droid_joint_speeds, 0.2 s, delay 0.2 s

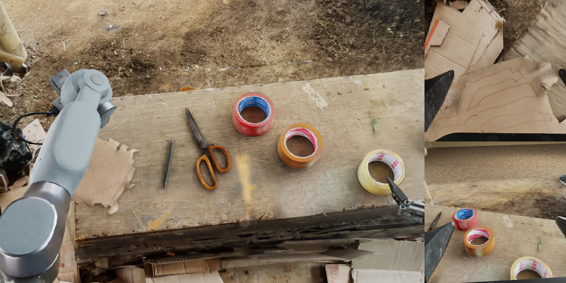R joints -101 62 71 135 41 -34 -23, 417 -322 275, 92 26 -28, 27 -96 -1, 101. L joints -16 -67 72 -35 -154 32 -63, 686 346 9, 13 27 -95, 59 -79 -15, 101. Camera 112 93 1192, 41 -6 -91, -14 -99 0

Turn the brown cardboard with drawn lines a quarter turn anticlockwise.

[0.00, 0.00, 0.00, 0.00, 0.00, 0.00, 0.00, 0.00, 0.06, 0.27, -0.13, -0.40, -0.16, -0.50, -0.30, 0.00]
